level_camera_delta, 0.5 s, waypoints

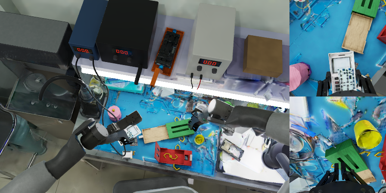R 201 1059 290, -26 96 8, -32 -1 -95, 5. L -71 1033 239, 39 89 25, 55 -1 -83, 54. Camera 1163, 0 93 37, 100 0 0

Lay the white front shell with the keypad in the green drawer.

R501500500500500500501 L625521518500545491487
